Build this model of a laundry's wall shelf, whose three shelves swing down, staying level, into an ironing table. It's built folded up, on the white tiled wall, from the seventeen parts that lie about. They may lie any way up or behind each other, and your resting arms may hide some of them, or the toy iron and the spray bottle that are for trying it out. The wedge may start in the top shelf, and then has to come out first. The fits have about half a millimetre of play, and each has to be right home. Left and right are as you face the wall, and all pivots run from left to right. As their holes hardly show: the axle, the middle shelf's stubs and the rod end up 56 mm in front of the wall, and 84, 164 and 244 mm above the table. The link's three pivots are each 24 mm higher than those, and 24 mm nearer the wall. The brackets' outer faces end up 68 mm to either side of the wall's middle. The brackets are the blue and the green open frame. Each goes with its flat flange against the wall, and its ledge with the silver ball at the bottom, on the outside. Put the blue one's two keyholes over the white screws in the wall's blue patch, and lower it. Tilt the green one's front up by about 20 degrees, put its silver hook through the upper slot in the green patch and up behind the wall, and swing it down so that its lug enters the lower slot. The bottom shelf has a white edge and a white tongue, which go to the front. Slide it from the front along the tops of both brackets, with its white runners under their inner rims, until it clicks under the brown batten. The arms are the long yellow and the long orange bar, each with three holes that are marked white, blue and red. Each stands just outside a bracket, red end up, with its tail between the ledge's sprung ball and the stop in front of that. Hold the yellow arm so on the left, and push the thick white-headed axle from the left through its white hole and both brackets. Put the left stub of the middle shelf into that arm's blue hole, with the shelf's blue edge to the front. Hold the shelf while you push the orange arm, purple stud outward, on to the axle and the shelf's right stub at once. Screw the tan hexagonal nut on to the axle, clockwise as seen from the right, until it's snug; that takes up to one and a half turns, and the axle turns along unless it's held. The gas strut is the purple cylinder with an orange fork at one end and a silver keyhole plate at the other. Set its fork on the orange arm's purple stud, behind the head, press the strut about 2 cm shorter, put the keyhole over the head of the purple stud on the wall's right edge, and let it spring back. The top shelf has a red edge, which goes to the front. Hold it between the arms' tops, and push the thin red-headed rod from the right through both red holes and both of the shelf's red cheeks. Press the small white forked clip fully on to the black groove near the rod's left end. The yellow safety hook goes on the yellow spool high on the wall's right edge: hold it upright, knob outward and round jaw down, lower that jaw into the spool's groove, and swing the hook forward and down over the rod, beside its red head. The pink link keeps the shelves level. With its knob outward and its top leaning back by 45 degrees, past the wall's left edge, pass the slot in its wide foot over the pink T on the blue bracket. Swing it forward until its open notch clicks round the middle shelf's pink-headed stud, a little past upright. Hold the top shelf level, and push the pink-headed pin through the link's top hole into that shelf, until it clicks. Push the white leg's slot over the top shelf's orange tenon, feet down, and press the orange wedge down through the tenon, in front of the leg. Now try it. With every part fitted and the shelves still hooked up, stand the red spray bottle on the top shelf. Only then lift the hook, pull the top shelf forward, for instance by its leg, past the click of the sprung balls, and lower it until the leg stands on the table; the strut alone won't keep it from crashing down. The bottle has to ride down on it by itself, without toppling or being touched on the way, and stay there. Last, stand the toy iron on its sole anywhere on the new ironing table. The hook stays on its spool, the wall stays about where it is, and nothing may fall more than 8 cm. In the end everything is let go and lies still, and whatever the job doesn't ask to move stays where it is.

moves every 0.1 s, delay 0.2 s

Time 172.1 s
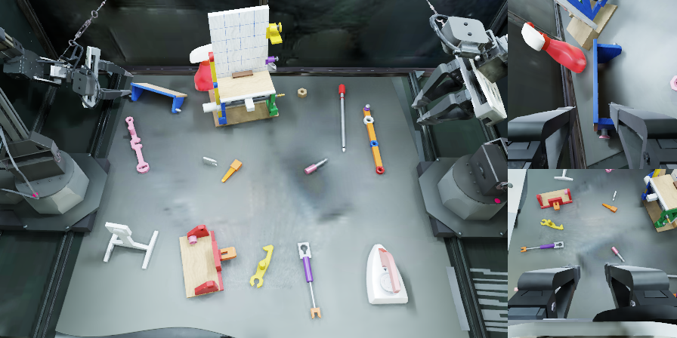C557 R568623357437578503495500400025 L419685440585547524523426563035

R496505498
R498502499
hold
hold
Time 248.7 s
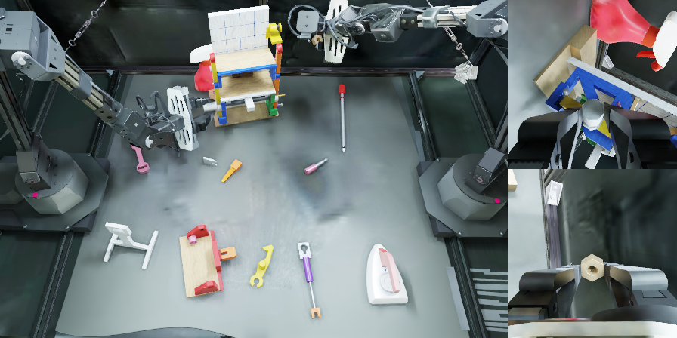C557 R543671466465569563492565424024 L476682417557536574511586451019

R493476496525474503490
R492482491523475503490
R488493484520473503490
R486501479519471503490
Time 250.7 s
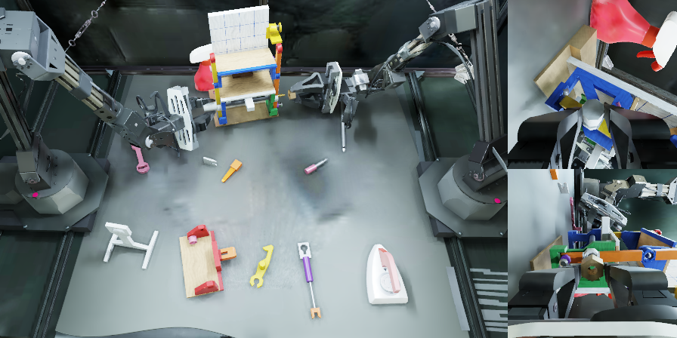C557 R523681423402500479500600499024 L476682417557536574511586451019

R501501502
R501501502
hold
hold
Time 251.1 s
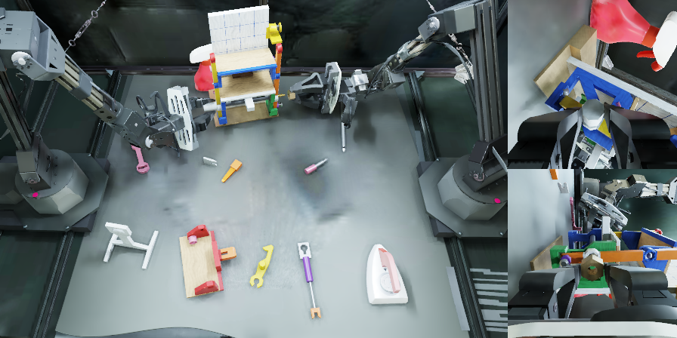C557 R523681423402500479500600499024 L476682417557536574511586451019

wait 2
R499500501
R497500502
R496500502
R495500501501500499490
R496500499
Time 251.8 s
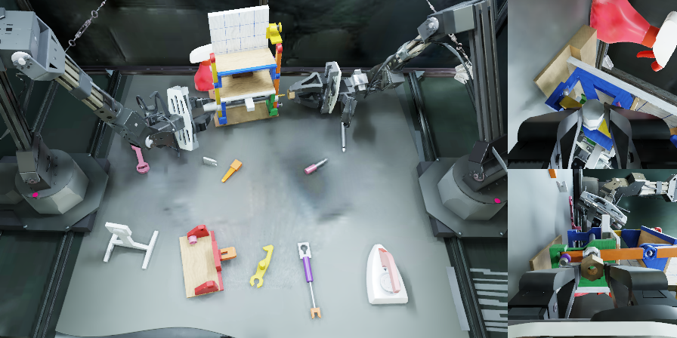C557 R523681424402499480499600498024 L476682417557536574511586451019

R497500498
R497499498
R497499497
R497499497
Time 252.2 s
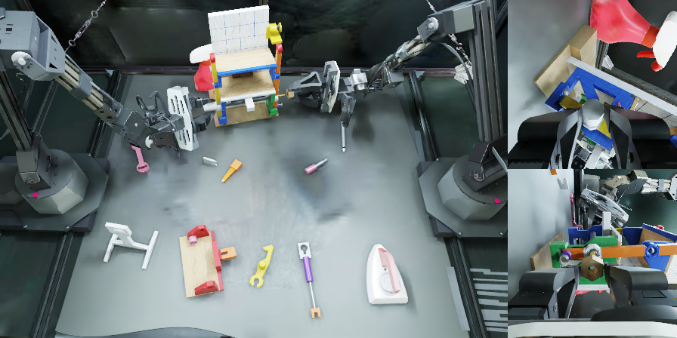C557 R523681425402500480500600498024 L476682417557536574511586451019

R498499497
hold
hold
hold
R499499500
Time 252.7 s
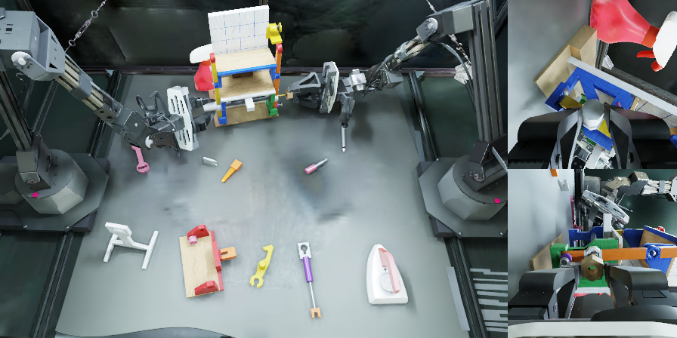C557 R522681424402500479501600499024 L476682417557536574511586451019

R497498499
R496498499
R495498499
R496498499
R496497500
R496498500
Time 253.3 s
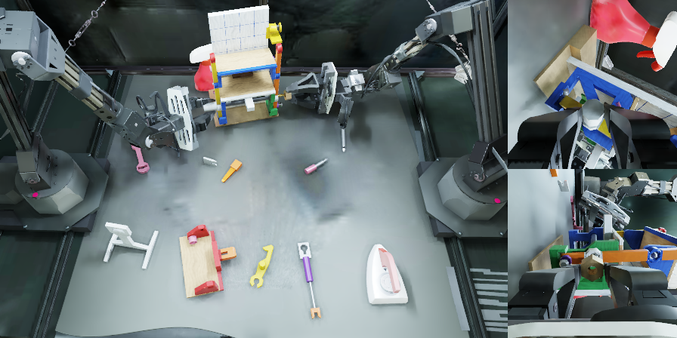C557 R521682424402500479501600499024 L476682417557536574511586451019

R496497500
R497498500
R498498500
R499498501
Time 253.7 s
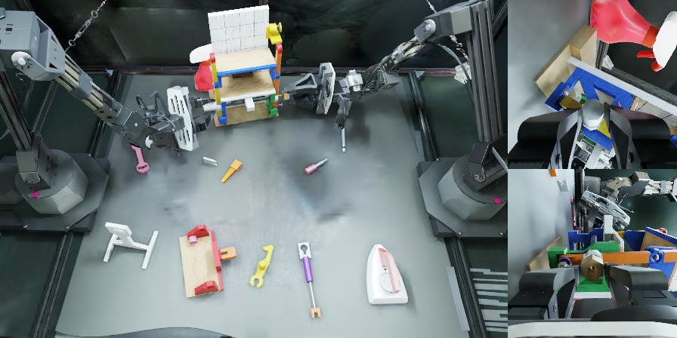C557 R520681423402500479501600499024 L476682417557536574511586451019

R499498501
R499498501
R500498501
R500498501
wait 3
R499500500
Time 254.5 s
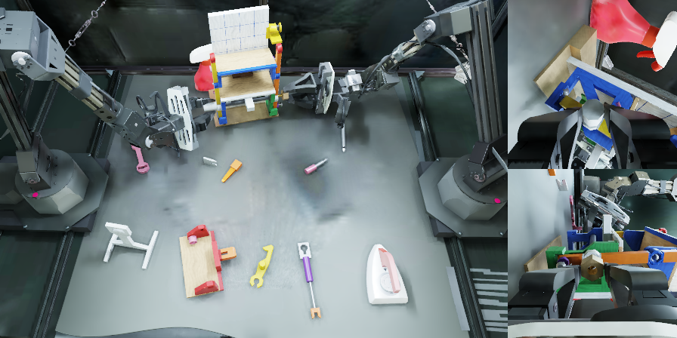C557 R519681423402500479501600499024 L476682417557536574511586451019

R498500500
R497500499
R497500499
R496500499
R495500499
R495500498
R500500500
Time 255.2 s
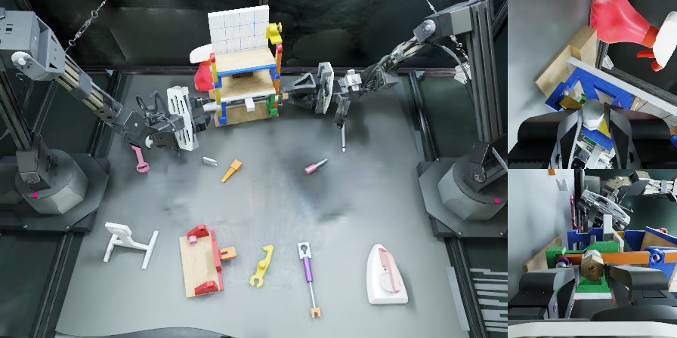C557 R519681423402501479501600499024 L476682417557536574511586451019

R500500500
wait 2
R500500500496500499490
R499501499492500498490
R497501500489500497490
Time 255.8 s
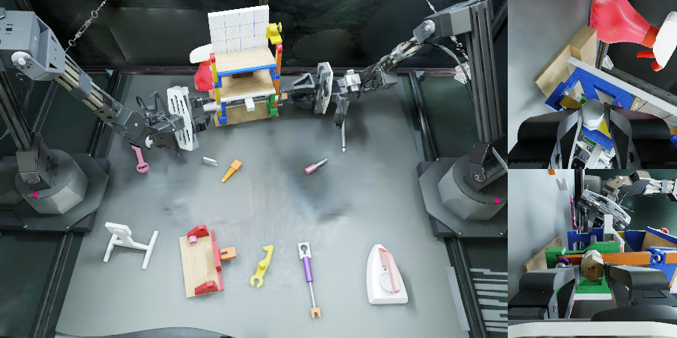C557 R518681423402501480501600498024 L476682417557535574511586451019

R495500500488500497490
R494501499498500500490
R494502498509500502490
R496501498515500504490
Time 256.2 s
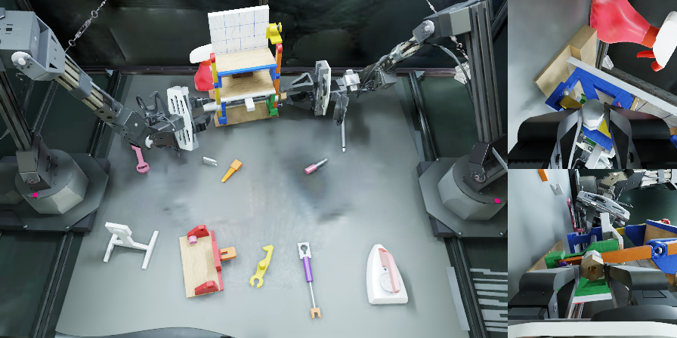C557 R518681423402501479504599486024 L476682417557535574511586451019

R497501498517500504490
R498500498516500504490
R498500499514500504490
R499501499503500501490
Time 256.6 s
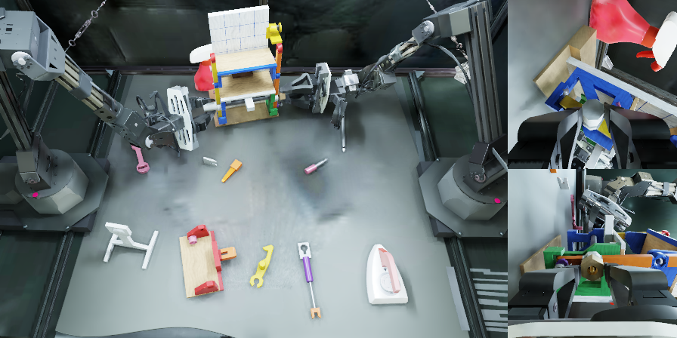C557 R517681423402501479500600504024 L476682417556535575511586451019

R499502499492500498490
R500502499488500498490
R500501500490500498490
R499501499494500499490
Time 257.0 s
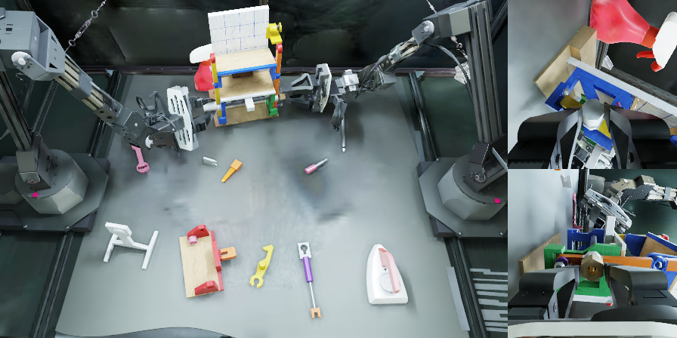C557 R517681423402501479500600506024 L476682417556535575511586451019

hold
hold
hold
R500500500
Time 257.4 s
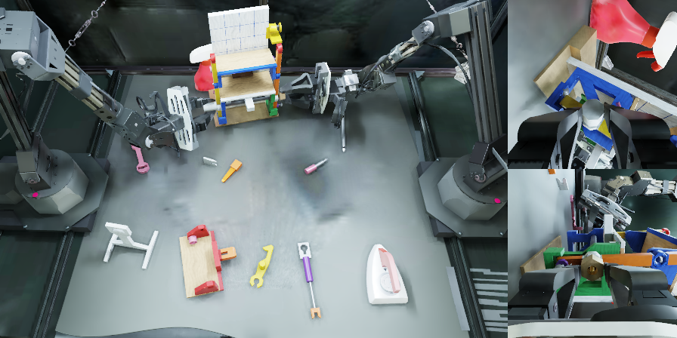C557 R517681423402501479501600499024 L476682417556535575511586451019

R500500500
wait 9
R500501500494500498490
R500502500487500496490
R500502500469500492490
R498501500454500489490
R498501500447500487490
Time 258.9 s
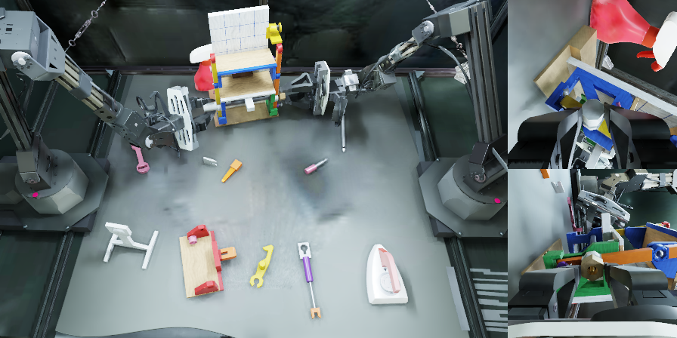C557 R517681423402501479504599485024 L476682417556536574511586451019

R499501500446500486490
R499500500446500486490
R500500500446500486490
R500499501446500486490
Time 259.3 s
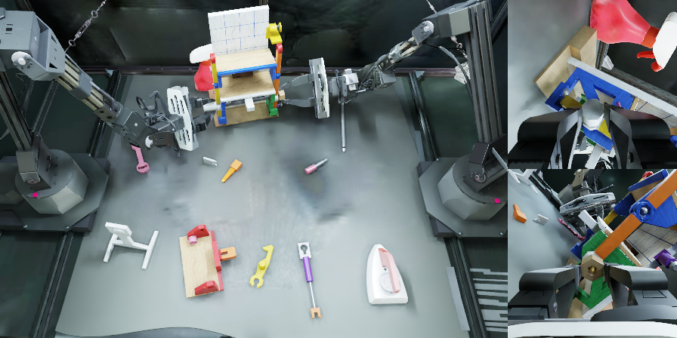C557 R517681423402500480516564425024 L475682417556536575511586451019

R500499501447500487490
R501500502447500487490
R501500502447500487490
R501500502447500487490
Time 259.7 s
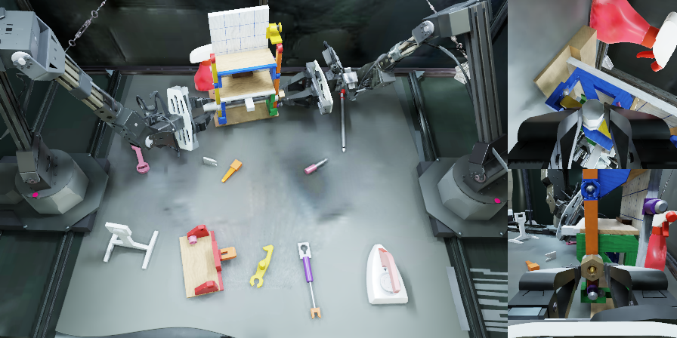C557 R516681423402501479521494402024 L475682417556535575511586451019

R501500503446500487490
R501500503446501487490
R501500503447501486490
R501501503447501486490
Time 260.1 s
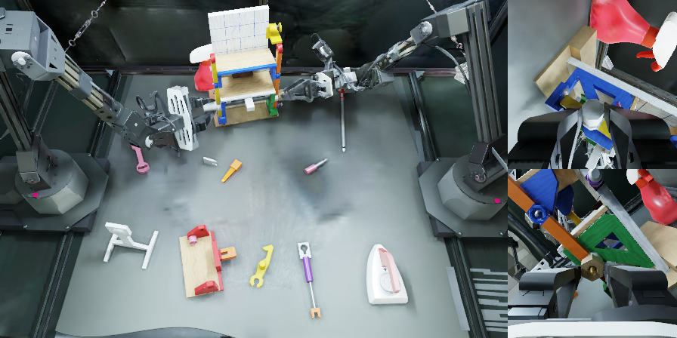C557 R516681424402500479514427433024 L475682417556535575511586451019

R500501503447500487490
R500501504469500492490
R500502503490501497490
R500502503
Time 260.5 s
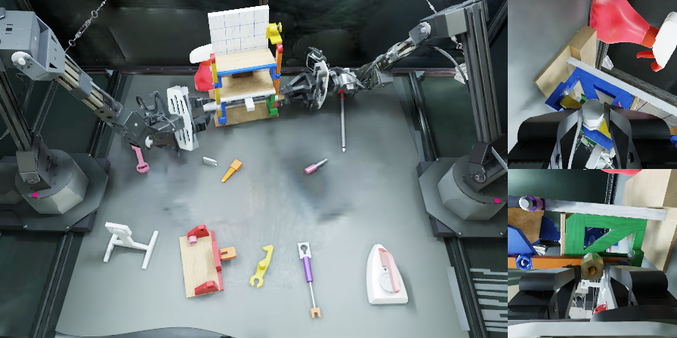C557 R516681424402500479500400497024 L476682417556535575511586451019

R500502503
R500500500500500500490
hold
hold
hold
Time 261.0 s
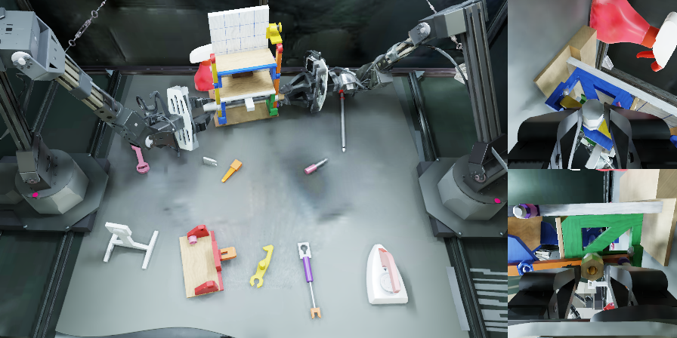C557 R516681424402500478499400503024 L476682417556535575511586451019

hold
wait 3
R500500500501500500514
R500500500501500500512
R500500500500500500510
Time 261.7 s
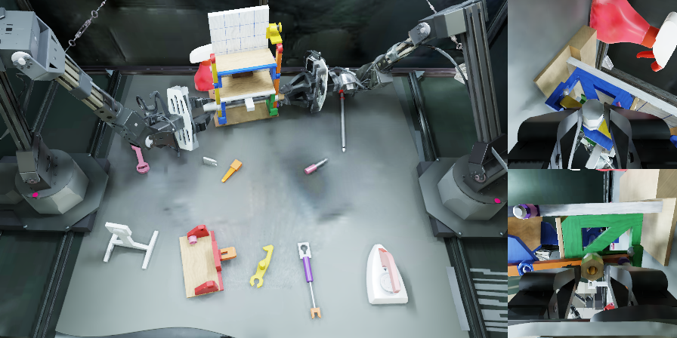C557 R516681424402500479499400503024 L476682417556536575511586451019

R501501499
R501501498
R501501498
hold
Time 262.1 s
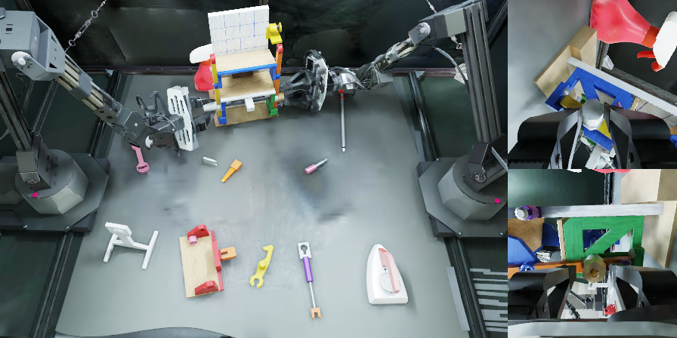C557 R516681424402500479500400503035 L476682417557536574511586451019

hold
R507501501
R512500502
R515500503
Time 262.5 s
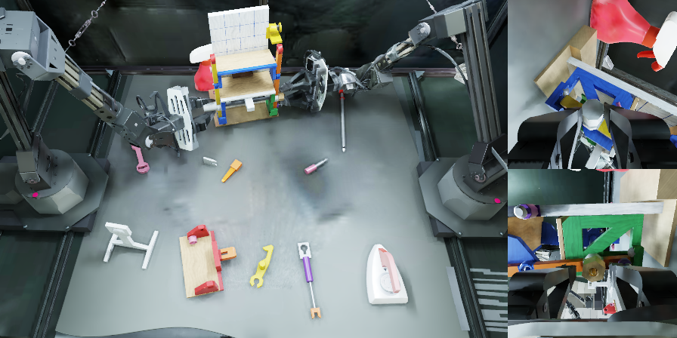C557 R516681424402500478499400502035 L476682417557536574511586451019

R512499505
R507498504
R504497502
R503497502522501505500
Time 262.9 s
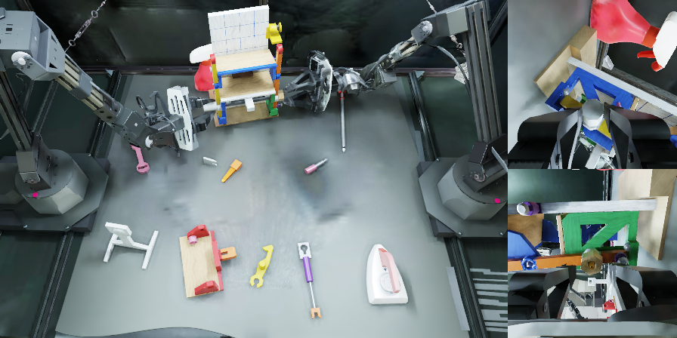C557 R519681424403500478499400503035 L476682417557536574511586451019

R503497502544501511500
R503497502556501514500
R503495502558500514500
R503495502558500514500
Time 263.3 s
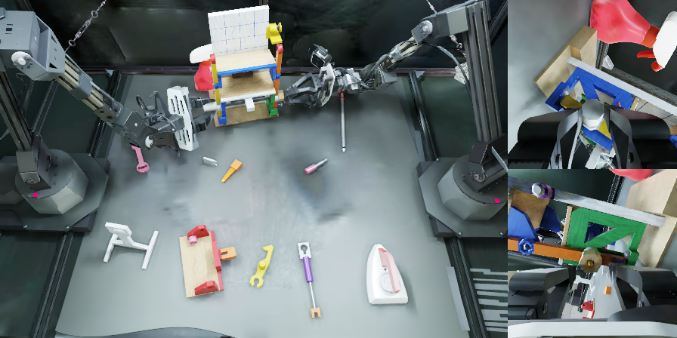C557 R519682423403500478505403477035 L476682417557536574511586451019

R503495503558501514500
R503496503557501514500
R502496503557501514500
R502496503557501514500
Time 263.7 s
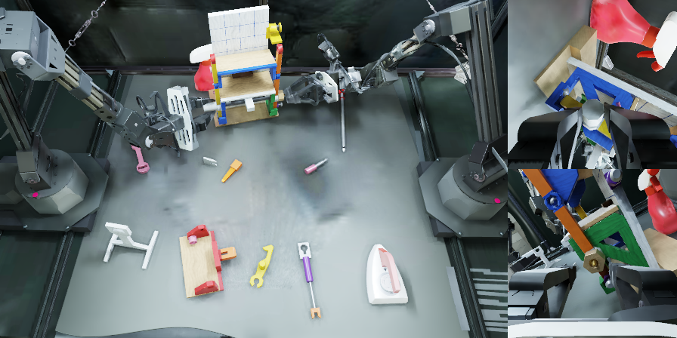C557 R519681423403501477520457412035 L476682417557536574511586451019

R502496502557501513500
R502496501556501513500
R502496501556501514500
R502497501556501514500
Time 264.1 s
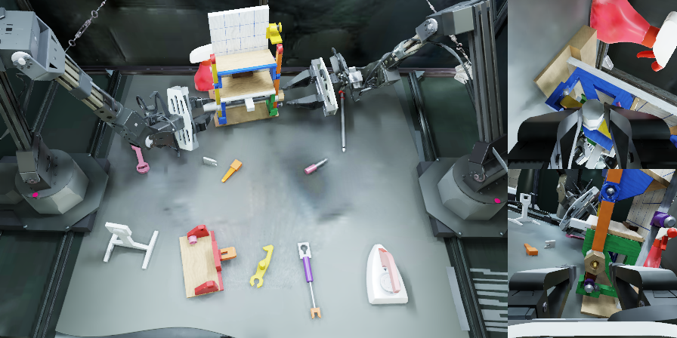C557 R520681423403502478522535409035 L476682417557536574511586451019

R502497501555501513500
R501497500555501513500
R501497500555500513500
R499498499533500508500
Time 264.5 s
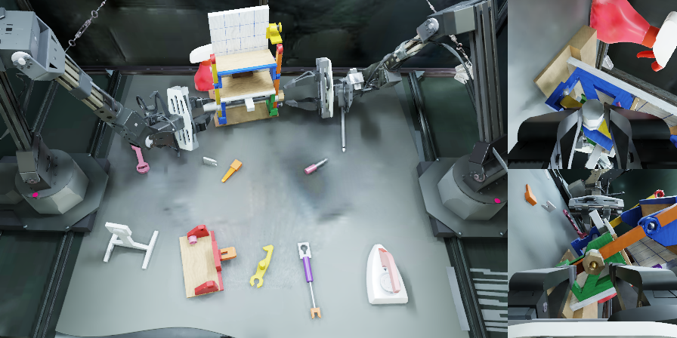C557 R520681423402502479510591461035 L476682417557536574511586451019

R498498498511500503500
R495499497
R493500496
R492500496
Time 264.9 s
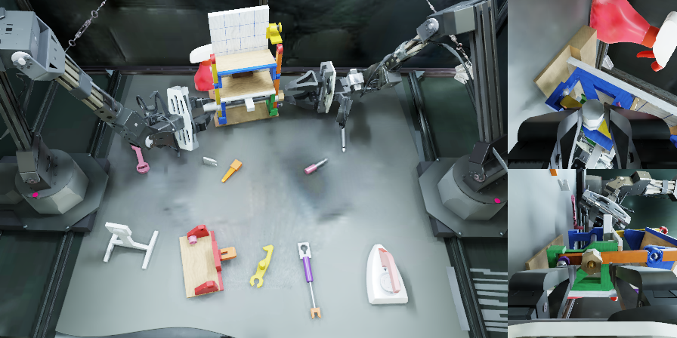C557 R520681423402502480502600500035 L476682417557536574511586451019

R492500498
R491500499
R494501499
R497502499
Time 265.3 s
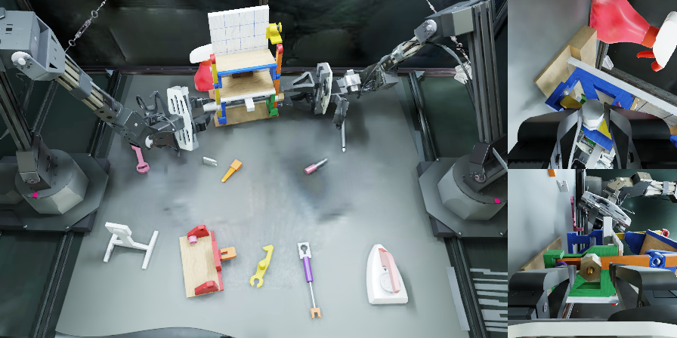C557 R518681422402502480502600500035 L476682417556536574511586451019

R498502500
R499502501
R499502501
R500502500
hold
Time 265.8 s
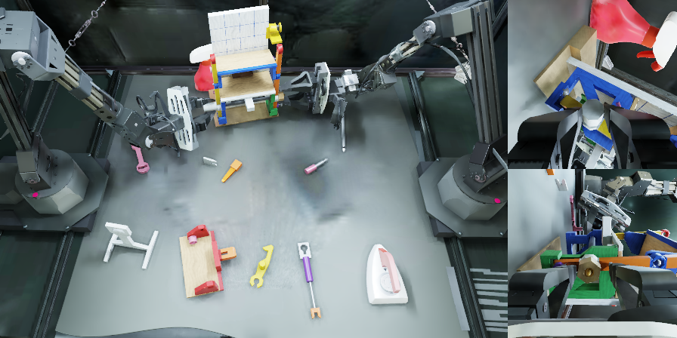C557 R516680422402502480502600500035 L476682417556536574511586451019

hold
hold
hold
hold
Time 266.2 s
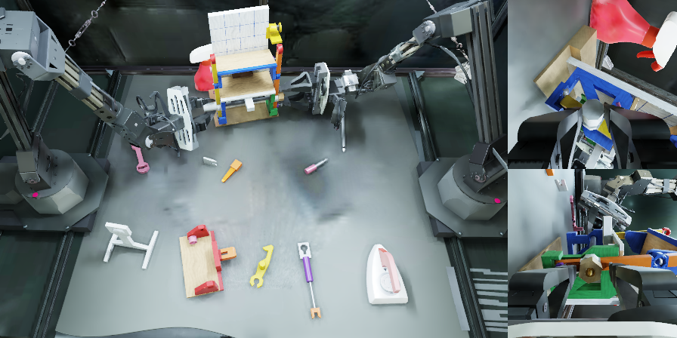C557 R516681422402502480502600498035 L476682417556536574511586451019

R499500499500500500465
R500501499500500500465
R500499500501501500476
R500499500501500500476
R500500499500500500476
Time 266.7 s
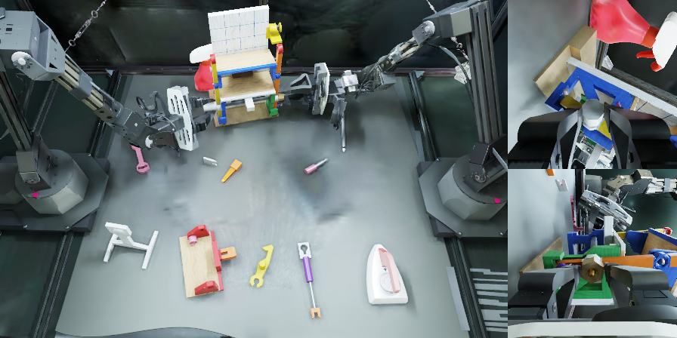C557 R516681422402502480503600498025 L476682417556535575511586451019

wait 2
R500500500479500495490
R500500500457501490490
R500499500445500487490
R498499499443500486490
R499499499443499486490
R499499499444499486490
